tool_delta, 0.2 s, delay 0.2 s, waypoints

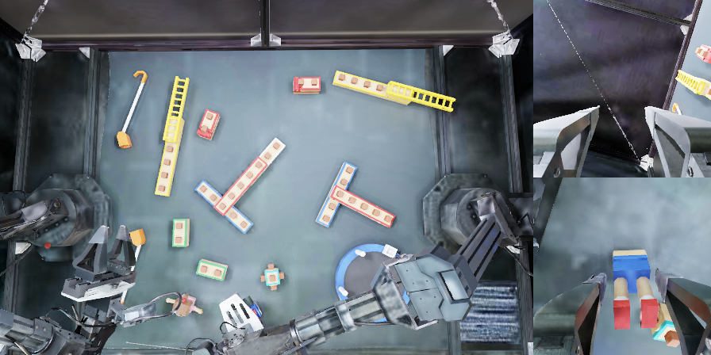R -41 823 -218, 0 100 3, -50 -2 86, 44. L -285 649 -27, 26 -9 96, 26 97 2, 43. Camera 853, -1 99 11, 100 1 0

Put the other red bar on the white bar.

R488529417500501501501 L500500500501500500501
